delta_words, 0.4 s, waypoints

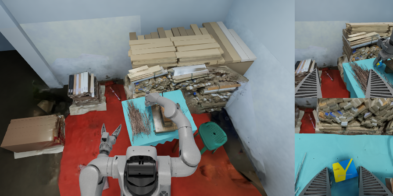R 26 1327 816, 3 91 42, 97 -13 21, 73. L -273 1098 479, 3 33 94, 100 1 -4, 119. Camera 1353, 0 83 55, 100 0 0

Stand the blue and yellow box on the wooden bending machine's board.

R right 0 tipaway 0 close 24
